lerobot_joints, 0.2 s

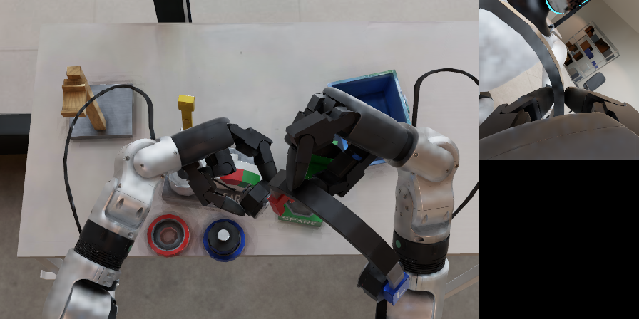R joints -47 -22 -12 -2 30 7 58, 241 -57 383, -72 69 -10, 38 51 78, 9, tips -23 79 126, -23 96 123, -56 47 56. L joints -49 20 -25 20 -7 12 -44, 292 -24 204, -67 -66 -34, 69 -72 4, 43, tips 13 52 126, 11 102 132, 44 34 51. Camera 39 1 1029, 34 -1 -94, -3 -100 0
{"right_j1.pos": -46.7, "right_j2.pos": -22.3, "right_j3.pos": -12.2, "right_j4.pos": -1.7, "right_j5.pos": 30.2, "right_j6.pos": 7.1, "right_j7.pos": 58.3, "right_grip.pos": 10, "right_thumb_x.pos": -23.0, "right_thumb_y.pos": 79.2, "right_thumb_z.pos": 125.7, "right_index_x.pos": -23.1, "right_index_y.pos": 96.4, "right_index_z.pos": 123.1, "right_middle_x.pos": -56.3, "right_middle_y.pos": 47.2, "right_middle_z.pos": 56.0, "left_j1.pos": -49.0, "left_j2.pos": 19.7, "left_j3.pos": -24.6, "left_j4.pos": 20.0, "left_j5.pos": -6.8, "left_j6.pos": 12.3, "left_j7.pos": -43.6, "left_grip.pos": 45, "left_thumb_x.pos": 12.5, "left_thumb_y.pos": 51.9, "left_thumb_z.pos": 126.3, "left_index_x.pos": 11.4, "left_index_y.pos": 102.1, "left_index_z.pos": 131.7, "left_middle_x.pos": 43.9, "left_middle_y.pos": 34.2, "left_middle_z.pos": 51.5}

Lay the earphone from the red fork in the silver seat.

{"right_j1.pos": -46.7, "right_j2.pos": -22.3, "right_j3.pos": -12.3, "right_j4.pos": -1.8, "right_j5.pos": 30.2, "right_j6.pos": 7.1, "right_j7.pos": 58.2, "right_grip.pos": 0, "right_thumb_x.pos": -23.0, "right_thumb_y.pos": 79.2, "right_thumb_z.pos": 125.7, "right_index_x.pos": -23.1, "right_index_y.pos": 96.5, "right_index_z.pos": 123.1, "right_middle_x.pos": -56.3, "right_middle_y.pos": 47.2, "right_middle_z.pos": 56.0, "left_j1.pos": -50.6, "left_j2.pos": 23.5, "left_j3.pos": -27.3, "left_j4.pos": 20.1, "left_j5.pos": -0.6, "left_j6.pos": 7.5, "left_j7.pos": -42.6, "left_grip.pos": 25, "left_thumb_x.pos": 12.5, "left_thumb_y.pos": 51.9, "left_thumb_z.pos": 126.3, "left_index_x.pos": 11.5, "left_index_y.pos": 102.4, "left_index_z.pos": 131.7, "left_middle_x.pos": 43.9, "left_middle_y.pos": 34.2, "left_middle_z.pos": 51.5}
